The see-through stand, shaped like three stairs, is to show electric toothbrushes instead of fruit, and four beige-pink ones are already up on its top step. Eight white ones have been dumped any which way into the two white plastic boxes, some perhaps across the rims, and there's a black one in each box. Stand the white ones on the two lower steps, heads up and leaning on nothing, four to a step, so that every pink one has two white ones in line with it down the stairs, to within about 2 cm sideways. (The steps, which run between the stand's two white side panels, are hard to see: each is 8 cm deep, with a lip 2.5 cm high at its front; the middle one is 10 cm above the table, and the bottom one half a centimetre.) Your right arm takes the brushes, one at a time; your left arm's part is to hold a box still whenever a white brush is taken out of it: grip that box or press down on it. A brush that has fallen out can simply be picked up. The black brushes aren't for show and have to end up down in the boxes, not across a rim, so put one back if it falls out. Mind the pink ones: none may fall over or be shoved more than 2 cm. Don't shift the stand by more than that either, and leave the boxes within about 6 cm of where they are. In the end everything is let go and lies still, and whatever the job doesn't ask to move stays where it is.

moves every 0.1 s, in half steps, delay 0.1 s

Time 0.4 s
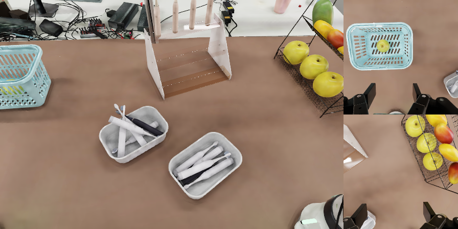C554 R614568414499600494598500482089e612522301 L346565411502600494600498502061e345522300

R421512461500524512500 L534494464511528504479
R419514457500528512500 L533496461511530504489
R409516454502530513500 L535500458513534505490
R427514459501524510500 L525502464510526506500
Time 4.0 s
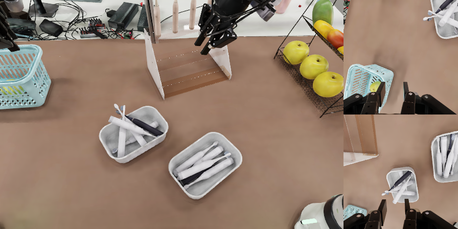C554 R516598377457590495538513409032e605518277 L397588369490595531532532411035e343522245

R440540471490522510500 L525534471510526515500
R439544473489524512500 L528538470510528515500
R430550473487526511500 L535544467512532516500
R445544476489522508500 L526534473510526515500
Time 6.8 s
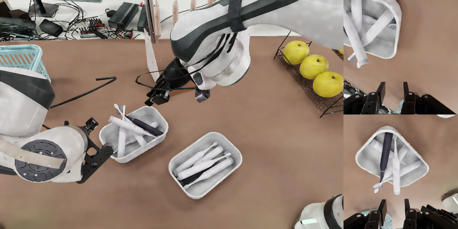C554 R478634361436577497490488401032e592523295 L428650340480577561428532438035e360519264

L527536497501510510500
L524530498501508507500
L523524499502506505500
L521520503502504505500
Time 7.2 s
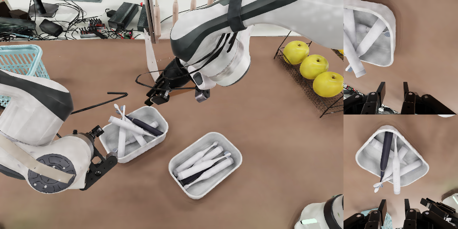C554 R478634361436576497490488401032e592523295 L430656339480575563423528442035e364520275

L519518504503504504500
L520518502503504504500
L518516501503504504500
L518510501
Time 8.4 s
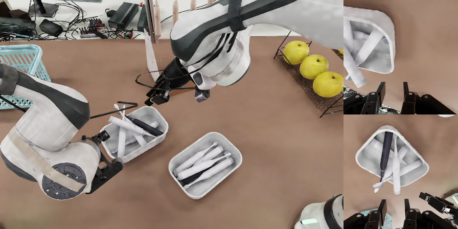C554 R478634361436576497490488401032e592523295 L432660339480574564421526445035e367522287

hold
hold
hold
hold
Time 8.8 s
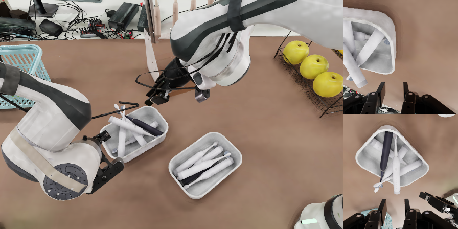C554 R478634361436576497490488401032e592523295 L433660339480574564421526445035e367522288

hold
R500508500 L503508502
R498518499 L509518505
R496540500 L518544508498502499500
R495554497500502500500 L525564512
R495550497 L522564510
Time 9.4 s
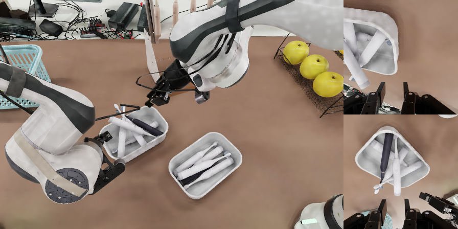C554 R478637361435576497490488401032e591523296 L434661340481572566420528447035e368523292

R492550498 L518566508493498501500
R491544500 L517560507495498502500
R489540499 L515552506
R491530500 L514540503
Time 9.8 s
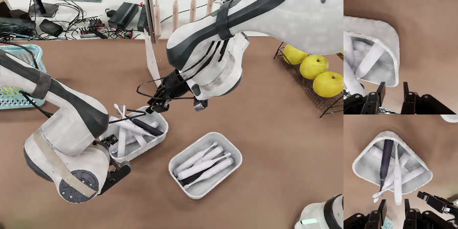C554 R478645361436577497489488401032e588525301 L437669341481573566420527447035e373529304

R491522500 L511534501
R493516501 L509528505
R494512499 L506526506
R494510499 L504526505
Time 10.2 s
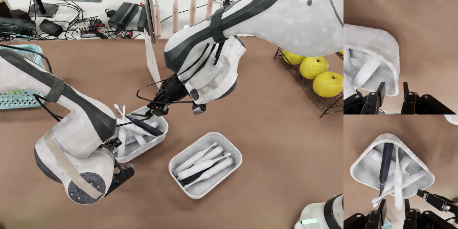C554 R478649361436577497490488401032e587527304 L439674341481573565420527447035e376533309

R494508499 L503522504
R494504499 L503522504
R497502498 L503520504
R497500498 L502516505
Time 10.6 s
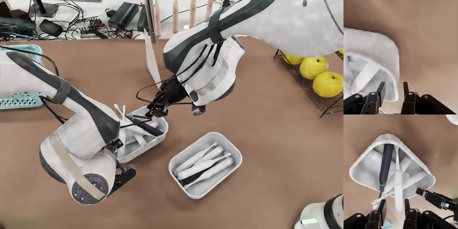C554 R477650361436576497490488401032e586527305 L439677342481573565420527446035e377535312

L500512504
L500508504497500501465
L499504502497500501465
L499504502497500501468
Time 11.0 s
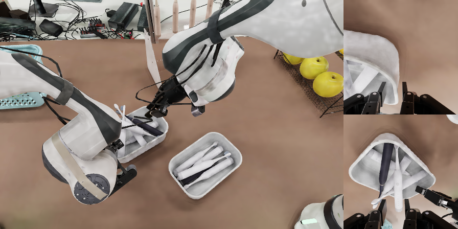C554 R477650360436576497490488401032e586528305 L439678342481574565420526446027e378536313

L499504502497500501479
L500502500497502501488
L500502500497502501493
L500502500497502501493
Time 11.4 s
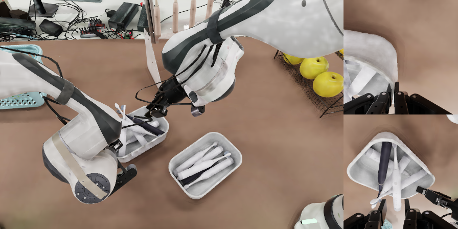C554 R477650360435576498489488401032e586528305 L439678342480574565420526446008e378536313

L500502500497502501493
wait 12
R497512501497500498500
R492524502492498498500
R484550505485494494500
R477570508479490493500
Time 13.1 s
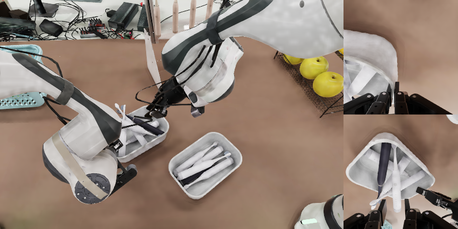C554 R477652360436577497490487401032e585529307 L439678342480574565420526446008e378536313

R472578509476490494500
R468578508476492494500
R466566504482494495500
R465552497486496497500
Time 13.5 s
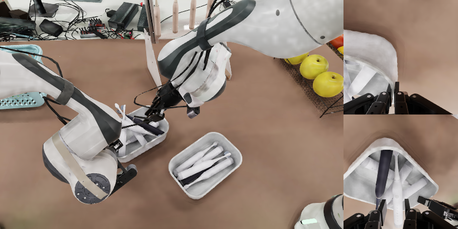C554 R474662362438578488494480402032e581534315 L439678342480574565420526446008e378536313

R464540491490498497500
R466534488492498498500
R468532491495500497500
R472534493
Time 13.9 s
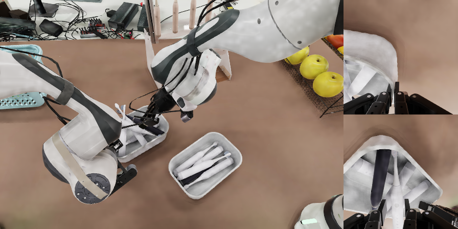C554 R469668360439577484495476403032e577540320 L439678342480574565420526446008e378536313

R474534497
R476532498
R479526500
R483522502
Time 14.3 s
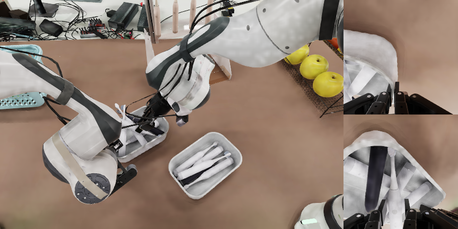C554 R466673359439577483495475403032e574543322 L439678342480574565420526446008e378536313

R487516502
R491512504
R492510502
R493510501
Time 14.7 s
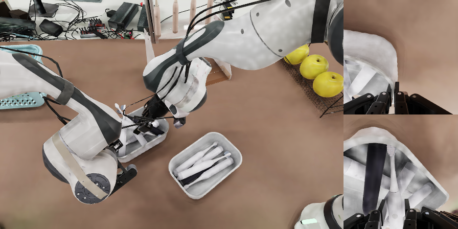C554 R464675359439577483495475403032e573545323 L439678342480574565420526446008e378536313

R495508502
R497508501
R497506501
R499504502
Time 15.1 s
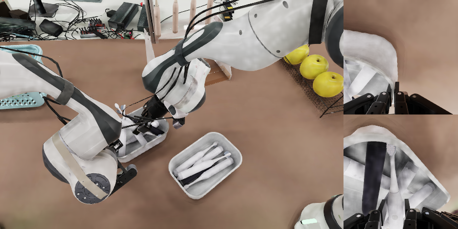C554 R463676359439577483495475403032e572546324 L439678342480574565420526446008e378536313

R499504502
R499504502
R499504502499500497468
R498504499499500497468
R499504497499500497470
R501504498498500499476
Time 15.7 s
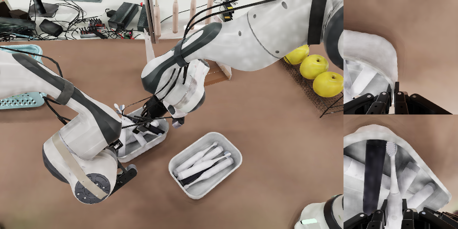C554 R463676359439578483495475403024e572546324 L439678342480574565420526446008e378536313

R501504498498500499476
R503504499498500499476
R501504498
R503504499
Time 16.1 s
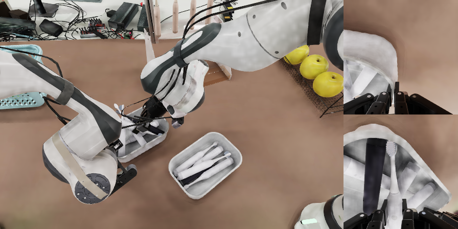C554 R463676359440578483494475403024e572546323 L439678342480574565420526446008e378536313

R504504497
R504504497
R504498497
R505492498
R505478498
R505464498
R505440498
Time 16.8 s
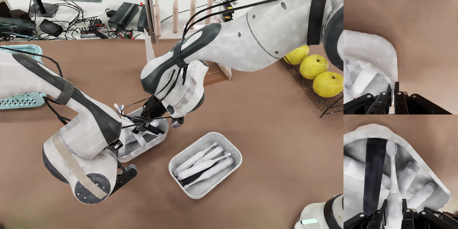C554 R463676360440578484494475403024e572546323 L439678342480574565420526446008e378536313

R506416497
R507388495
R509372491
R516370488
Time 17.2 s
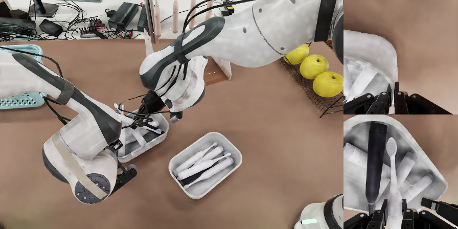C554 R461668361440578484493475403024e573542320 L439678342480574565420526446008e378536313

R523374483
R530402480
R531424478
R532454479
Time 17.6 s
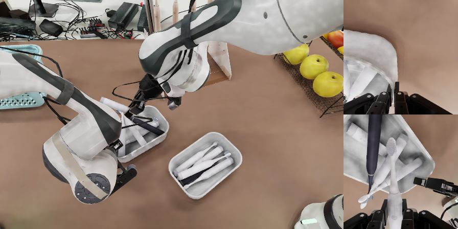C554 R460652362439578484493475403024e577536314 L439678342480574565420526446008e378536313

R530474480
R529484482
R526488482
R524486481
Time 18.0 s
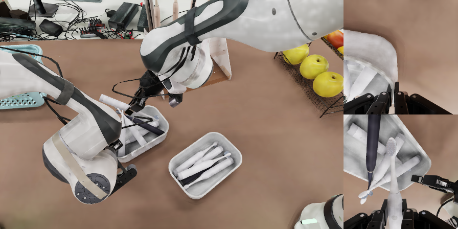C554 R461649361439578484493475403024e578534312 L439678342480574565420526446008e378536313

R519484486
R515486490
R510490494
R505496498
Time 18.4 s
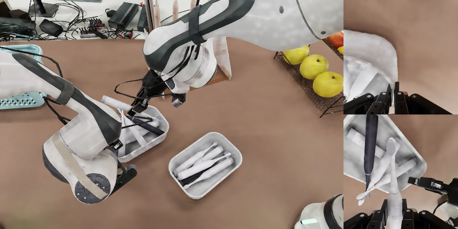C554 R463647359440578483494475403024e580532310 L439678342480574565420526446008e378536313

hold
R498504503
R495504504
R495502504
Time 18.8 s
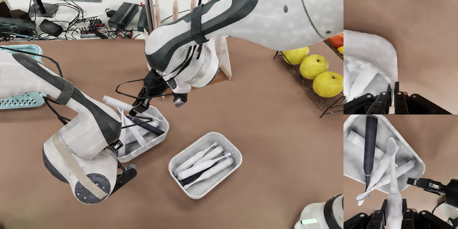C554 R464647359441579483494475403024e580531309 L439678342480574565420526446008e378536313

R494502503
R493502501
R493502501
R493502501
R493502501
R493502501
R492500502
R494500503
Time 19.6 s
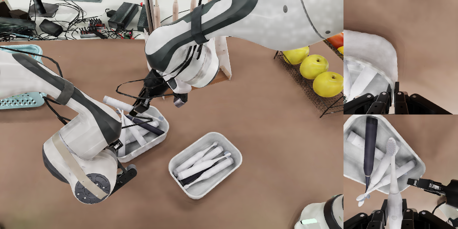C554 R464647359441579483494474404024e580532309 L439678342480574565420526446008e378536313

R493498505
R495498504
R496498503
hold
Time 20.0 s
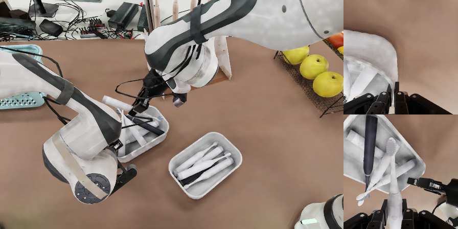C554 R464647359440578483494474404024e580532310 L439678342480574565420526446008e378536313

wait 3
R504496505507498499490
R507492508512496500490
R516482520525492496490
R525470530536490493490
R537460537547488490490
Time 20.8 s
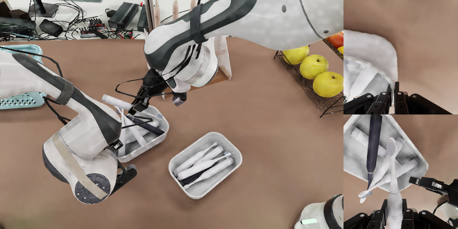C554 R464646361440579485496479402024e580532309 L439678342480574565420526446008e378536313

R548454538553486486490
R562456541555486483490
R572458543555486480490
R578460548553486479490
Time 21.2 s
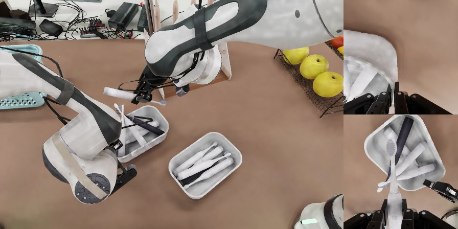C554 R467641369445583501504503400024e582529306 L439678342480574565420526446008e378536313

R580460549553488479490
R583462553552488476490
R583462553550488475490
R580464554548488476490
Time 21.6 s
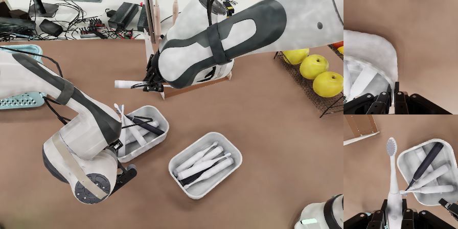C554 R476636380453586519514528405024e585527301 L439678342480574565420526446008e378536313

R580464554545488477490
R559472533534490485490
R558474532532490484490
R558474535533488482490
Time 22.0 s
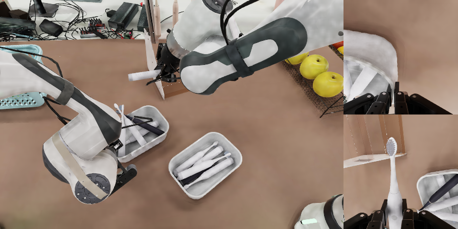C554 R486633390462586534524545414024e588525300 L439678342480574565420526446008e378536313

R549476527527492485490
R553476532528492483490
R555474537530490483490
R546476528527490485490
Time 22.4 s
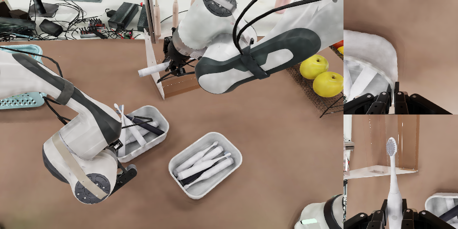C554 R494631398470584545534553423024e589525300 L439678342480574565420526446008e378536313

R549476536526490482490
R550476542528488479490
R540478536526490482490
R545478543526490478490
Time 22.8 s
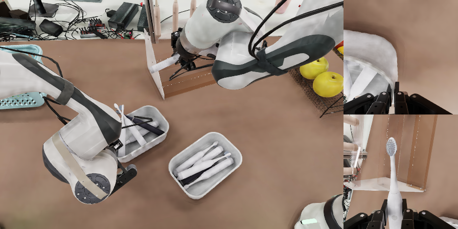C554 R502629406476580554544559432024e591524300 L439678342480574565420526446008e378536313

R548478550528490474490
R540482543524492477490
R542484551525494475490
R544486557527492472490
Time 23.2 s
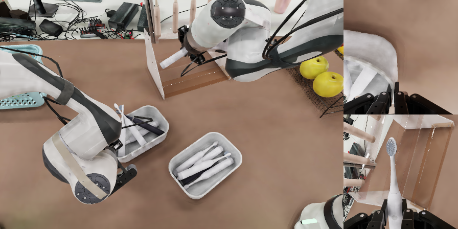C554 R510627414482576563554561442024e592524301 L439678342480574565420526446008e378536313

R535490549524494474490
R536492554525494472490
R539494561525492468490
R529494551522494473490
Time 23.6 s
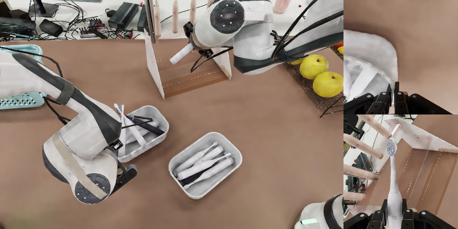C554 R518626422491570571565558451024e591525302 L439678342480574565420526446008e378536313

R533494555523494471490
R537494562526492466490
R527496550522494473490
R532498554522494469490
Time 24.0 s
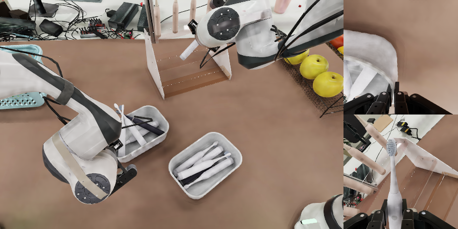C554 R526626431499563578574552458024e589526305 L439678342480574565420526446008e378536313

R535498561523494463490
R524496548518494471490
R524498552520494468490
R530498558521494462490
